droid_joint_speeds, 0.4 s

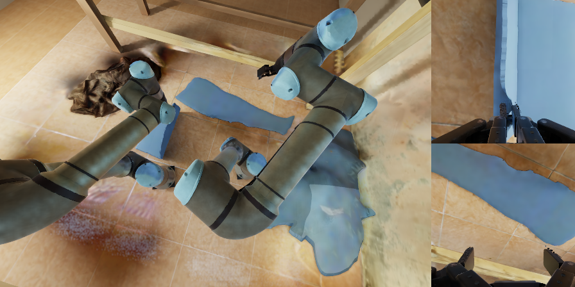R joints 45 -128 110 -95 -71 -41, 368 -331 431, 49 -2 -87, 0 100 -2, 88. L joints 58 -108 126 -109 -91 -16, 359 204 186, 0 0 -100, 28 96 0, 9. Camera -79 -10 871, 31 -9 -95, -11 -99 6

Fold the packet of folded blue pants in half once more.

[0.00, 0.00, 0.00, 0.00, 0.00, 0.00, 0.00, 0.65, 0.17, -0.06, -0.10, 0.00, 0.55, 1.00]
